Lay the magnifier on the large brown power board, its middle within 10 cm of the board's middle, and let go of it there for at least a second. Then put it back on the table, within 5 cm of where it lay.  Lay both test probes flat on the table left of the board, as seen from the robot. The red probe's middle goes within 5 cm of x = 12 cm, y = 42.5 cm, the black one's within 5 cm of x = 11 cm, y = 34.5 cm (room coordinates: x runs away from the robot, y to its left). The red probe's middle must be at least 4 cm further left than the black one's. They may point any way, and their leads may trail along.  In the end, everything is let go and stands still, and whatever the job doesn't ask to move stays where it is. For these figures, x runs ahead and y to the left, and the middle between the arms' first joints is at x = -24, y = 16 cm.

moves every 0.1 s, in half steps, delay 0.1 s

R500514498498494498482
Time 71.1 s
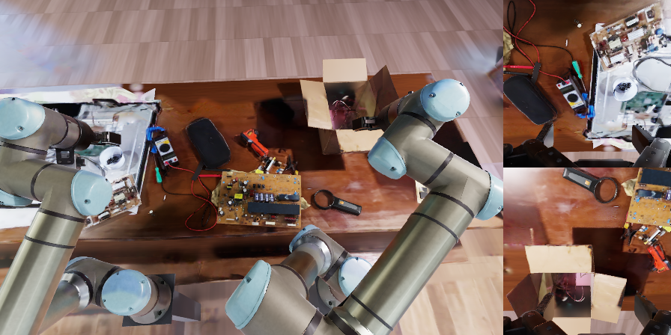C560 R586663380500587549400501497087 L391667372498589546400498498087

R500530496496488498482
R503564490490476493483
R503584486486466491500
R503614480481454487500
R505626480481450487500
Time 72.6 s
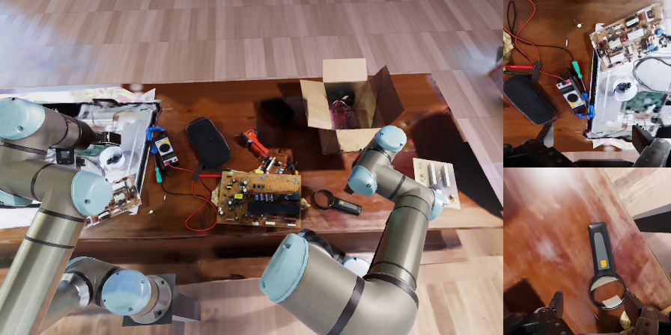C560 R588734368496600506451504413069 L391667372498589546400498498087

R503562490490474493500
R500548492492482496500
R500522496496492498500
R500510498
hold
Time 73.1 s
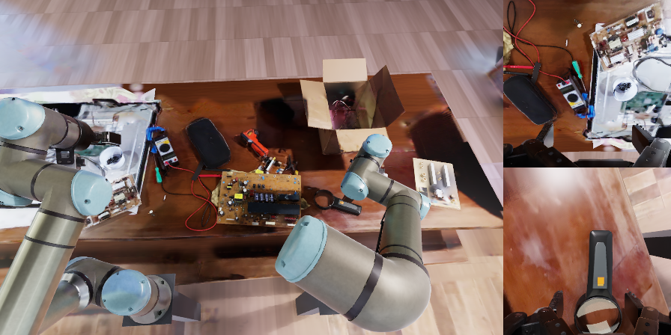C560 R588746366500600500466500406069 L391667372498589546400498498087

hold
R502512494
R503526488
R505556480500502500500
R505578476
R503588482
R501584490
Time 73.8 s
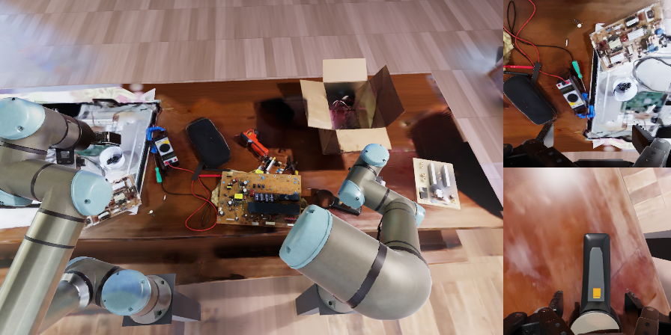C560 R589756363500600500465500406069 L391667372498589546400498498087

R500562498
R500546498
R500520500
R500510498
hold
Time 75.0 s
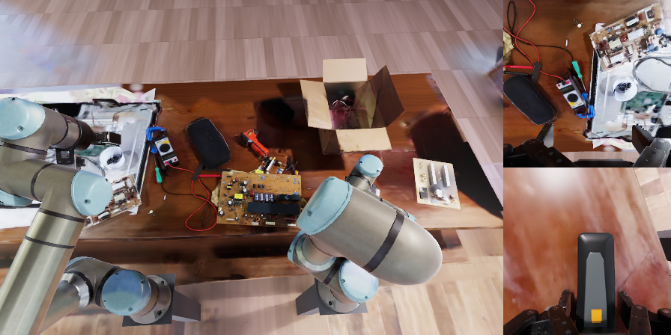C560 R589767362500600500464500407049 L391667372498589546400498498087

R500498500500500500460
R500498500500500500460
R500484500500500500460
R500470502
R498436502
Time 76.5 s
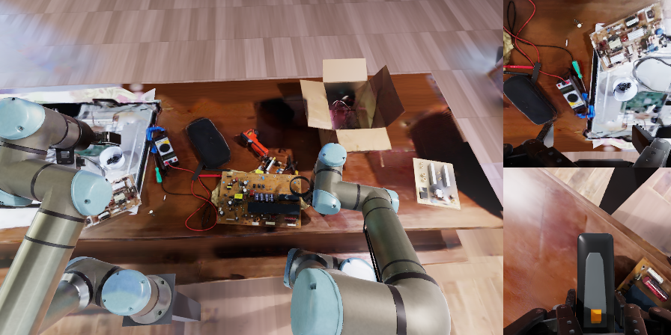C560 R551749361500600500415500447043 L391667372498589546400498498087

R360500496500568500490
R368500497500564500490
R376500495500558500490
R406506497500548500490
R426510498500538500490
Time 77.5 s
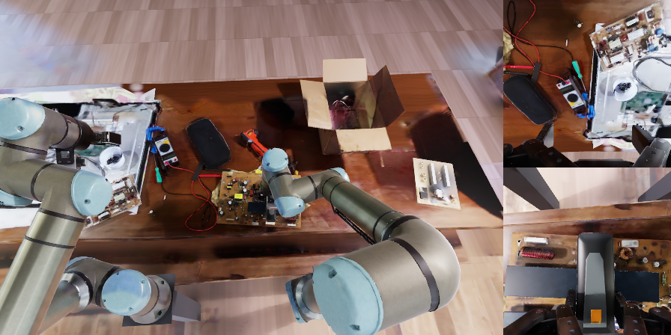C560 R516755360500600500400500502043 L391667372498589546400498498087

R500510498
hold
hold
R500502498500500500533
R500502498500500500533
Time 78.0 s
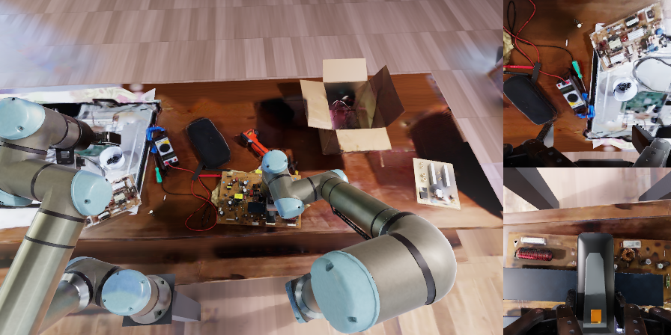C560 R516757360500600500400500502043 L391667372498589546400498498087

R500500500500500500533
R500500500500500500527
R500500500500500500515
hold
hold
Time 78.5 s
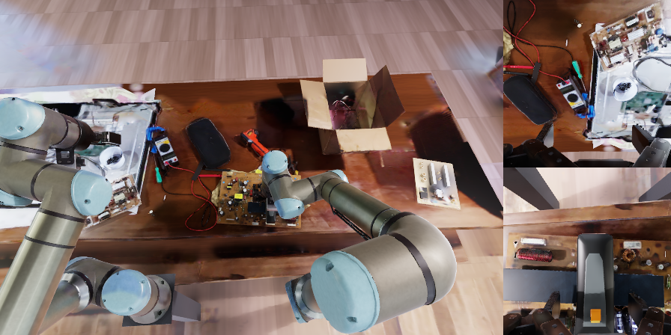C560 R516757360500600500400500502076 L391667372498589546400498498087

hold
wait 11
R500500500500500500460
R500500500500500500460
R500502500500500500460
R500502500500500500460
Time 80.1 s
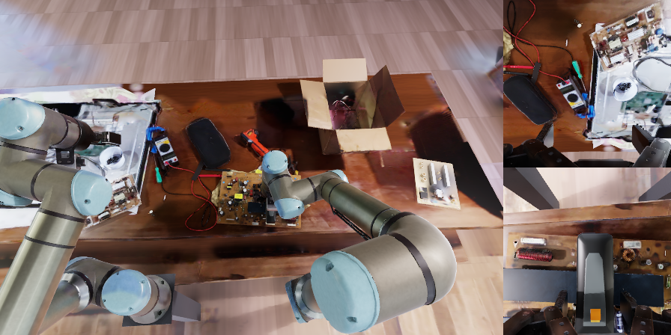C560 R516757360500600500400500502053 L391667372498589546400498498087

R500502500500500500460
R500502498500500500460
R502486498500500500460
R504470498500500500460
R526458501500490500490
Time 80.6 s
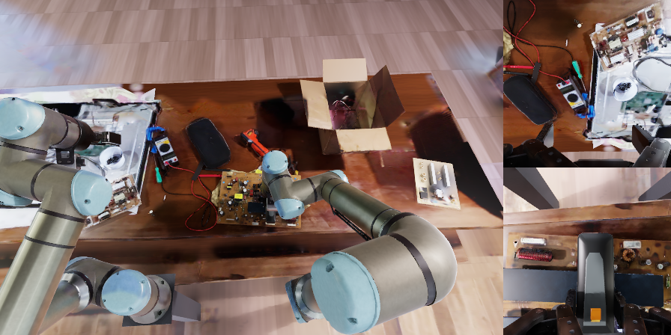C560 R517755360500600500400500502043 L391667372498589546400498498087

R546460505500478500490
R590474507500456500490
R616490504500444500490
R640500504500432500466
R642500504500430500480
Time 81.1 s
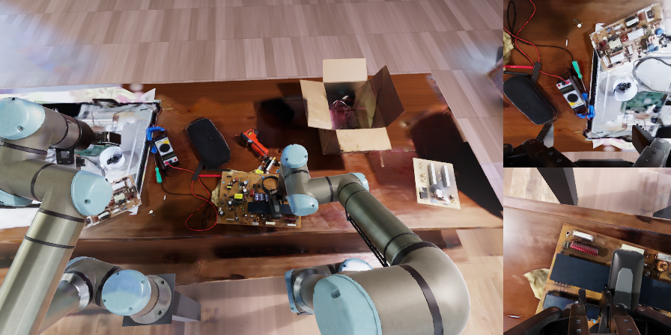C560 R533750361500600500403500475013 L391667372498589546400498498087

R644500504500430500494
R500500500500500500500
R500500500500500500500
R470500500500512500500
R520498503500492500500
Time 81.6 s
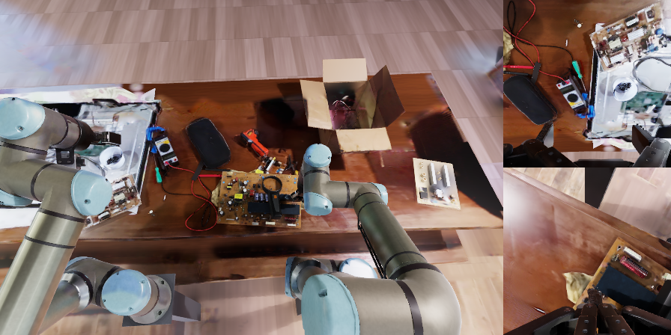C560 R549750361500600500414500450000 L391667372498589546400498498087

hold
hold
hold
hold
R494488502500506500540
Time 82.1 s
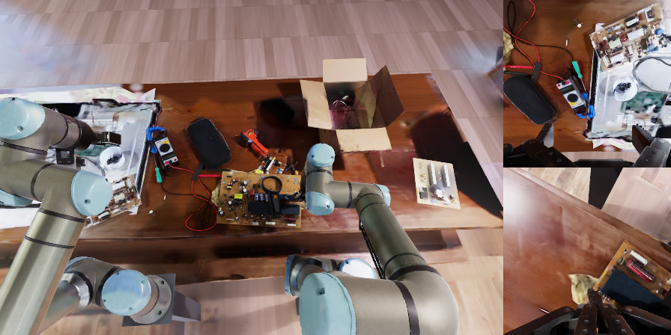C560 R549750361500600500414500450000 L391667372498589546400498498087

R486476501500510500540
R460458506500524500540
R442448507500532500540
R411460509500542500540
R397480508500542500534
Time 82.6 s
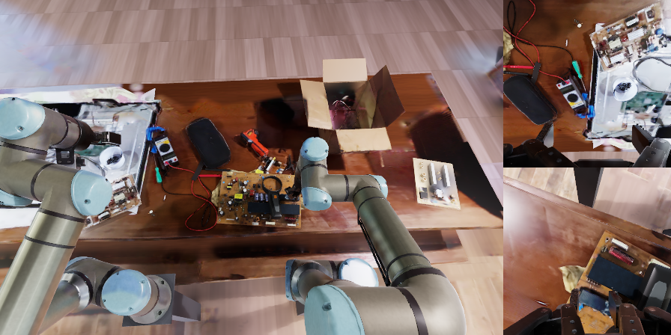C560 R542742362500600500407500464041 L391667372498589546400498498087

R397498508500538500522
R411498509500532500511
R440500507500524500500
R456500504500518500500
R480500501500508500500
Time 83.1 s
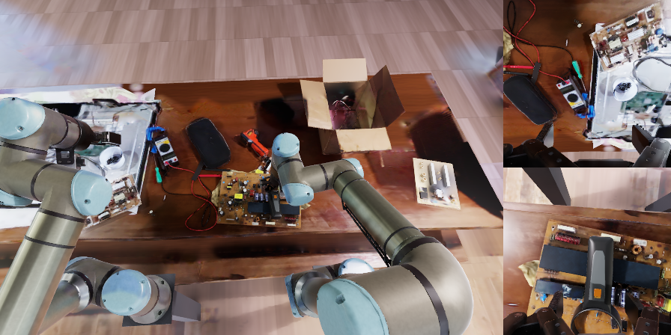C560 R523741364500600499401500489070 L391667372498589546400498498087

R492500502
hold
hold
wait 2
R500514500
R500528500496500500500
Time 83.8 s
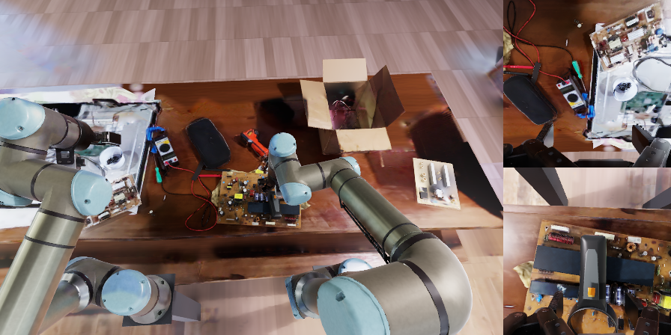C560 R521741364500600500400500491070 L391667372498589546400498498087

R500548498492500500500
R500556498490500499500
R500556498
R500550498
R500542498
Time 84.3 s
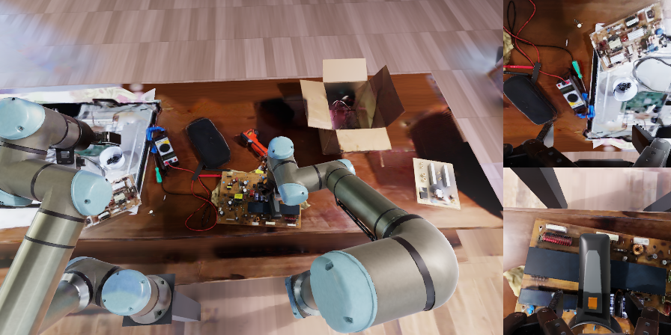C560 R521751364500600495400500491070 L391667372498589546400498498087

R500536498
R500522498
R500510498
hold
hold
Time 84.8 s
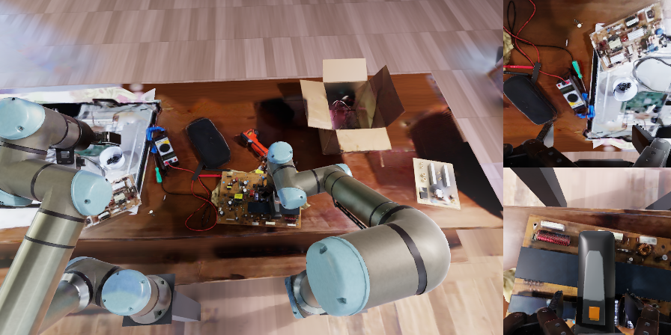C560 R521757364500600495400500491070 L391667372498589546400498498087

R500502498500500500460
R500502498500500500460
R500502498500500500460
R500502500500500500460
R500502500500500500460
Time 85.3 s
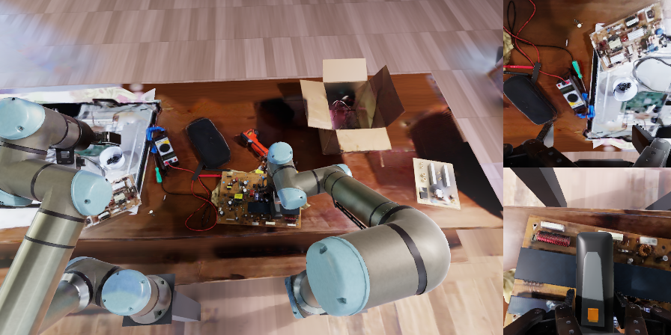C560 R521757364500600495400500491045 L391667372498589546400498498087

R500502500500500500460
R502486498500500500460
R504472498
R524458499500490500490
R542456502502480500490
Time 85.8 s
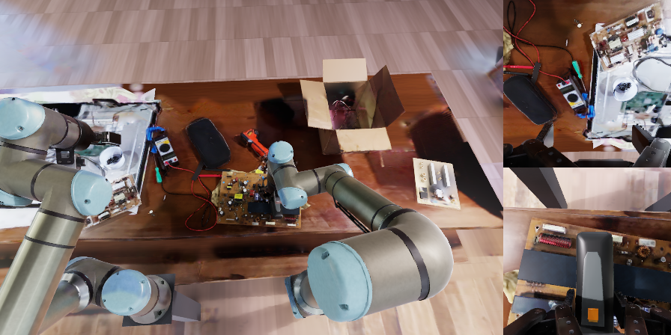C560 R522754363500600495400500490044 L391667372498589546400498498087

R582470500502460500490
R608486498502450500490
R632500497502440500490
R638498498502436502490
R640500498502434502490
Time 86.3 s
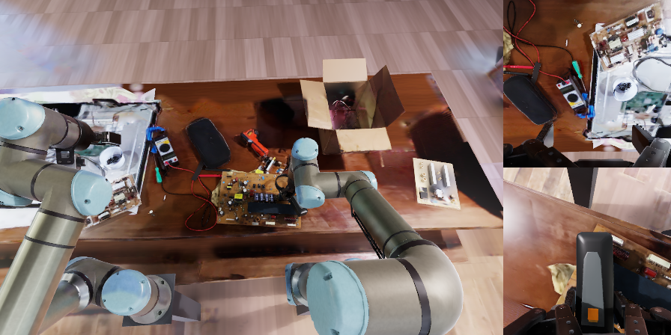C560 R545750363501600496412499453044 L391667372498589546400498498087

R642498498502434502490
R638500496502436500490
R640498496502434500490
R626502497502440500490
R616504498502446502490
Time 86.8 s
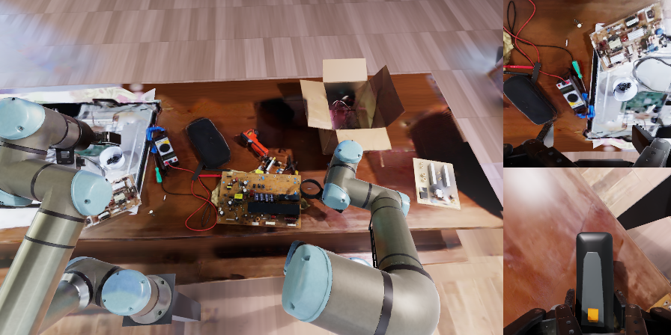C560 R577750362502600498446499416044 L391667372498589546400498498087

R582514498502460502490
R560522499502470500490
R530546500502486500490
R518564499
R506566498
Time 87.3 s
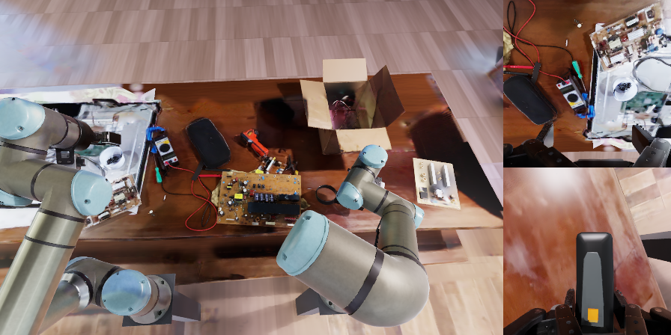C560 R589756362501600500465500406044 L391667372498589546400498498087

R502554500
R502538500
R500532500
R500516500
R500506500
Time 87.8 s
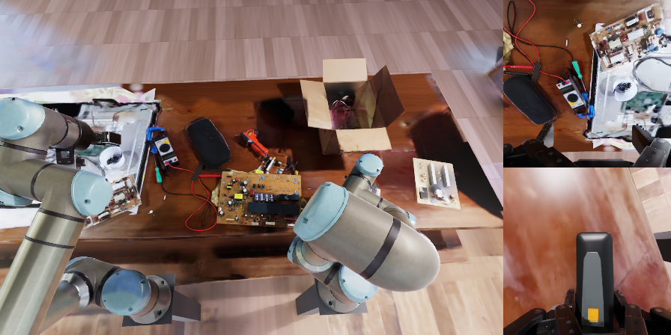C560 R589766362501600500464500407045 L391667372498589546400498498087

hold
hold
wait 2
R500500500500500500525 L510512505498494498460
R500500500500500500525 L522524509496488498460
R500500500500500500525 L545552518494474494460
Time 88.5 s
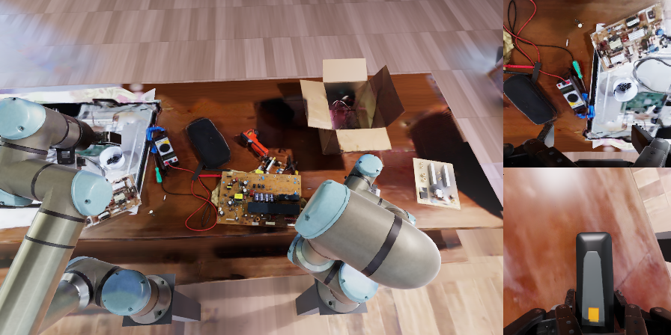C560 R589766362501600500464500407047 L392668372498589545400499496078

R500498500500500500521 L561570523492464492460
R500482500500500500509 L578594532489452487469
R500464500 L586600537487448487478
R502424502 L592608539487444485493
R502398502 L594608537487444485500
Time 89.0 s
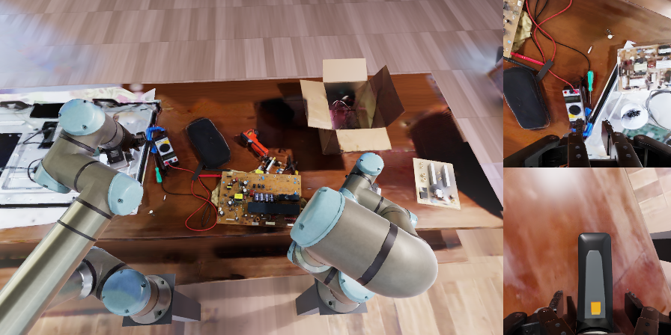C560 R589761362501600499464500407069 L409688380491593535408506461023

R502386504 L594608537487444485500
R502396502 L594608537487444487500
R502424502 L594608537487444487500
R502444502 L594608537487444485500
R500474502 L594608537487446485500
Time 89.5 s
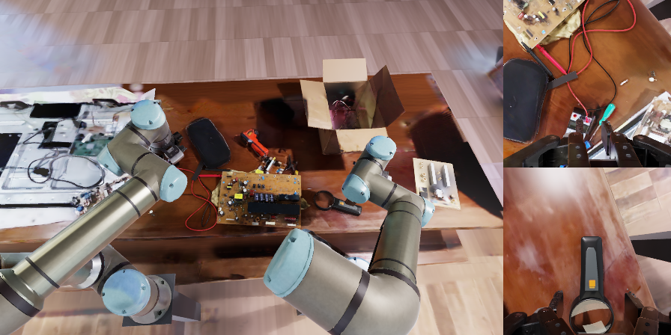C560 R589741362501600500464500407069 L428710387489597522432509428023

R500486502 L594606537487446485500
L592608537487448487500
L590608535489450487500
L576604530489454489500
L563598523491456489500
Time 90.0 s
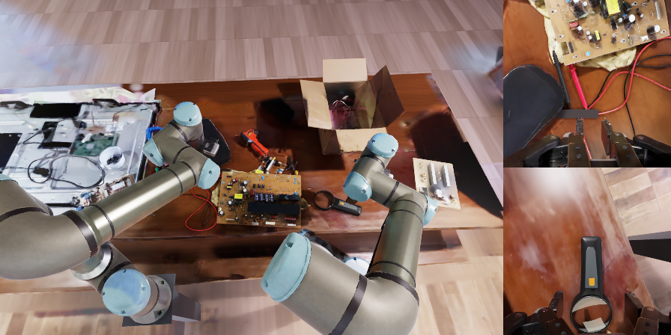C560 R589739362501600500464500407069 L450736396493599508471506405023

L539586514491458489500
L526578509491460489500
L508560502492470492500
L504548502494478494500
L500524500498490498500
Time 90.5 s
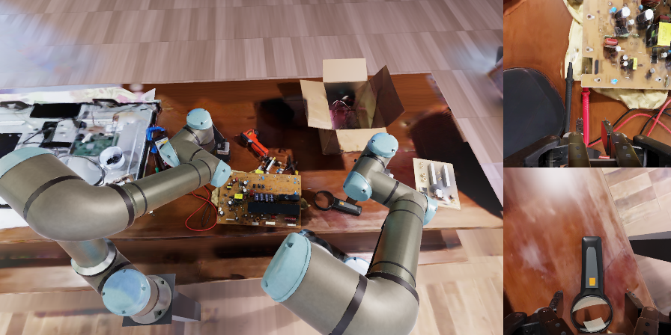C560 R589739362501600500464500407069 L456751398499600501496501400023

L500512500
hold
hold
L498514502
L496526506500502500500
L494550508
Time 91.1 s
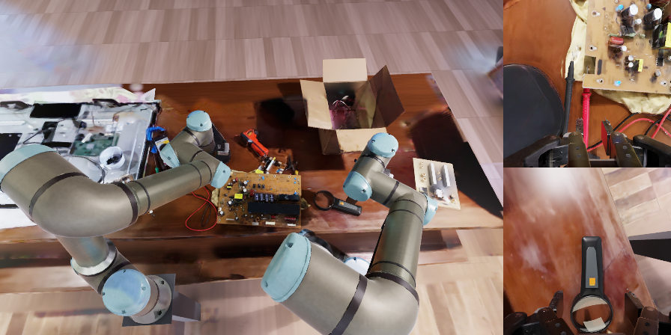C560 R589739362501600500464500407069 L456754398500600500499500400023

L493562510500504498500
L496558504
L498544502
L500530500
L500528500
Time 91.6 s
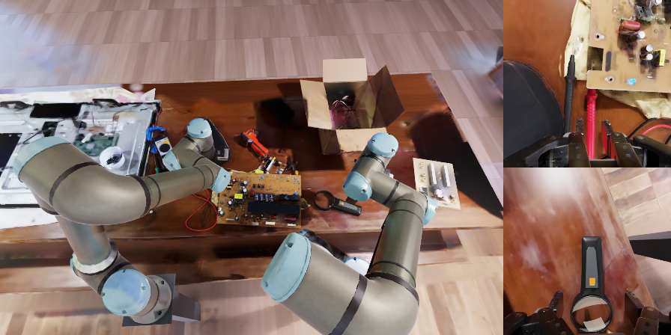C560 R589739362501600500464500407069 L455766399500600500497500400023

L500516500
L498508498
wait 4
L500500502
L500502500
L500504500
L502504500
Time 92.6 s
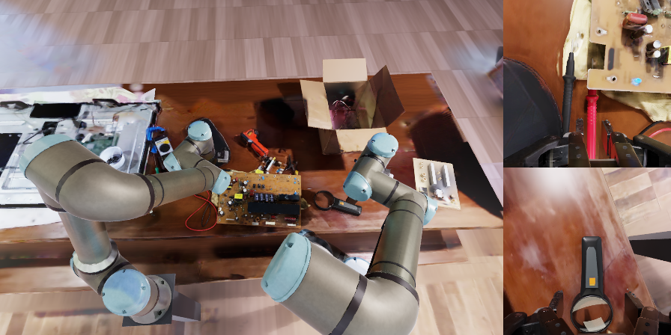C560 R589739362501600500464500407069 L455768399501600500497500400023

L500506500
L500504500
L500504500
L500504500
L500506500
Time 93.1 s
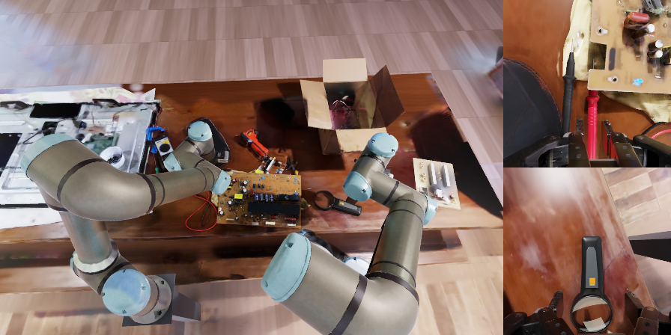C560 R589739362501600500464500407069 L455769399501600500497500400023

L500506500
L500506500
L500504498
L500504498
L500500500
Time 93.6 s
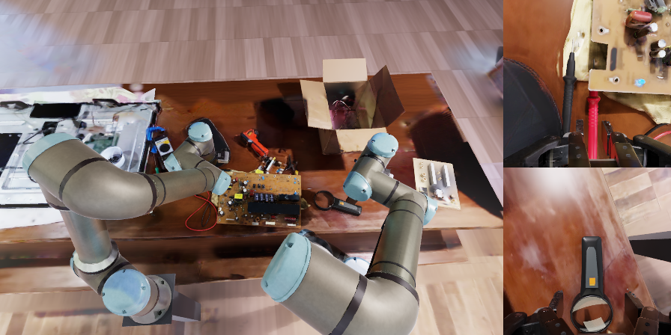C560 R589739362501600500464500407069 L455770400501600500497500400023

hold
L500498500
hold
hold
L500498500500500500477
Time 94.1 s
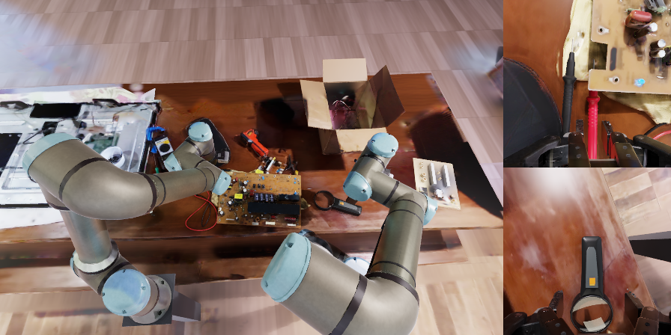C560 R589739362501600500464500407069 L455770400500600500497500400023

L500498500500500500477
L500496500500500500479
L500496500500500500491
L490488499500500500491
L480482499500500500491
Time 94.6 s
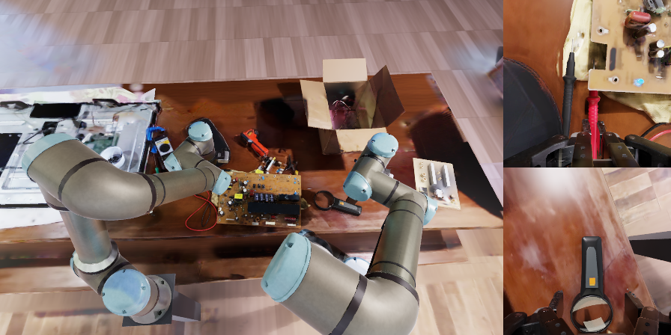C560 R589739362501600500464500407069 L455769400500600500497500400009

L451478489
L431484482
L422480466500478502491
L432476456500458502491
L436476432500434500491
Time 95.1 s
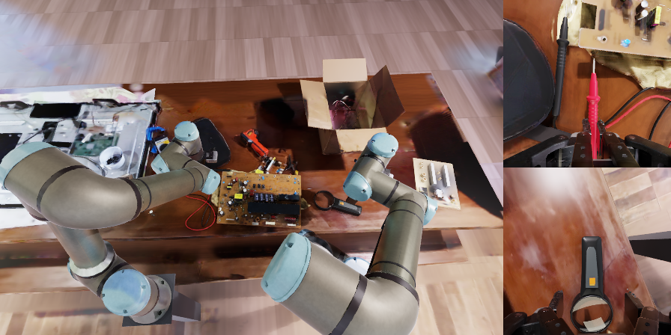C560 R589739362501600500464500407069 L442764395500600500509500400009

L432484418500428500491
L433492406500422500491
L437498408500422500491
L437502410500424500491
L439502413500426500491
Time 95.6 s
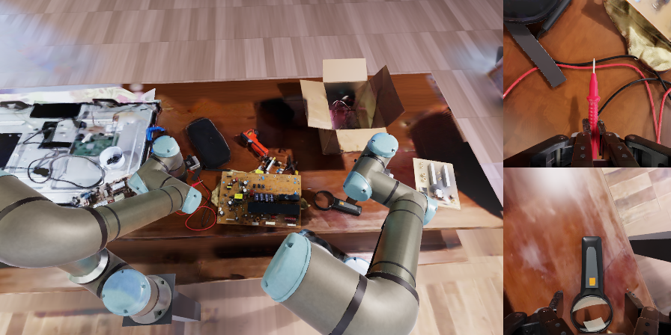C560 R589739362501600500464500407069 L428762377500600500557500418009

L448504427500438500491
L457508440500446500491
L474516463500466500491
L483524473500480500491
L493530488500494500491
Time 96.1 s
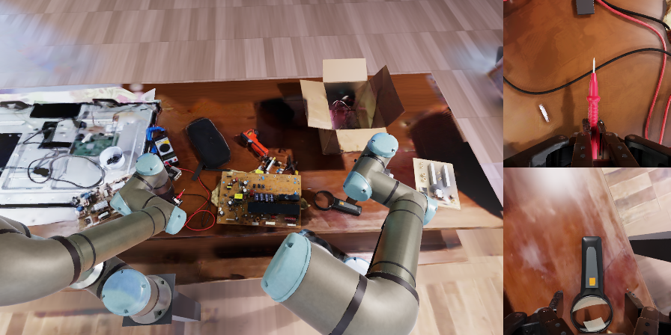C560 R589739362501600500464500407069 L419764363500600500586500449009

L494534494
L498522498
L498512498
hold
hold
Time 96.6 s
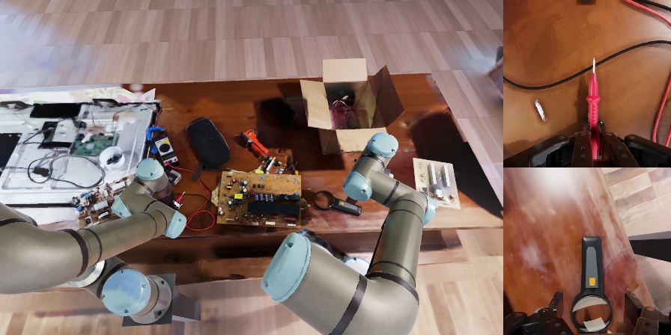C560 R589739362501600500464500407069 L418768362500600500587500450009

hold
L500502500500500500514
L500500500500500500512
L500500500500500500512
hold
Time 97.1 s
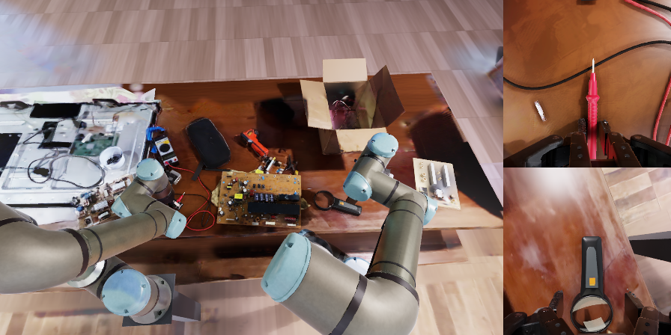C560 R589739362501600500464500407069 L418768362500600500587500450020

L500482500
L500464500
L504438504500516500500
L508426506500530500500
L534440532500546500500
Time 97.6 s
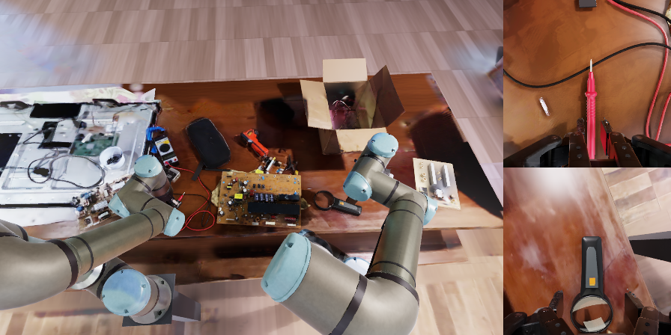C560 R589739362501600500464500407069 L418760362500600500582500443021

L557462555502550500500
L588490585500560500500
L601498598500566500500
L610504606500572500500
L610504604500572500500
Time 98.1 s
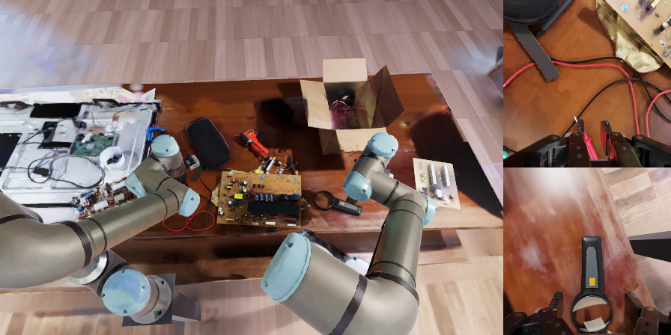C560 R589739362501600500464500407069 L437755380500600500548500412021

L608504604500570500500
L607506602500568500500
L593504589500560500500
L580504576500552500500
L555502553500536502500
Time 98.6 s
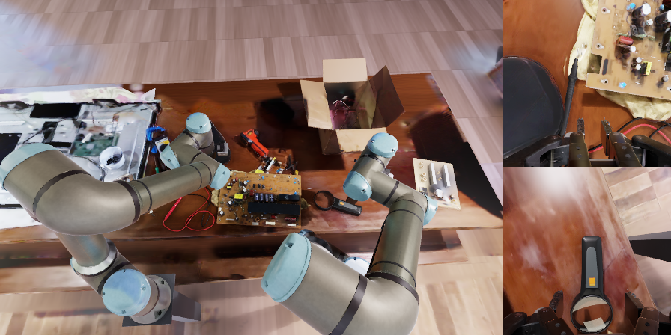C560 R589739362501600500464500407069 L457756400500600500504500400021

L540504536500526500500
L517502517500512500500
L508502508
hold
hold
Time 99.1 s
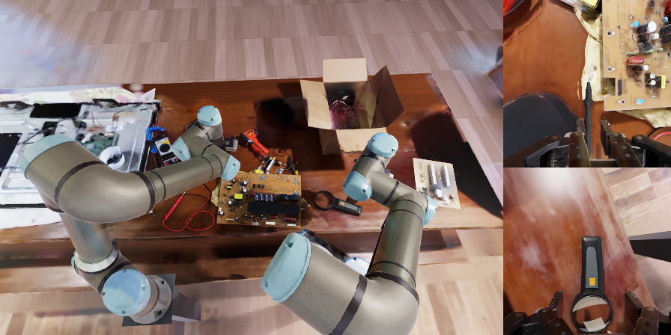C560 R589739362501600500464500407069 L464756406500600500489500401021

hold
L500514500
L498526500
L498542500
L498546500
L498544498
L498538498
